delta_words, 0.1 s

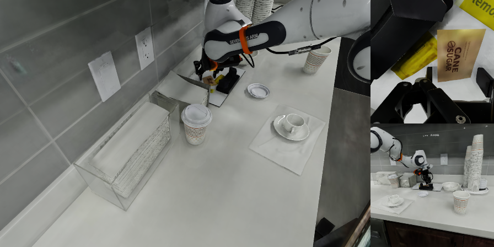R 105 561 794, -2 98 20, -97 2 -23, 60. Camera 576, 0 74 67, 100 -1 0

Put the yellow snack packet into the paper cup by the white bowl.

R left 2 down 4 away 5 tipleft 1 close 40
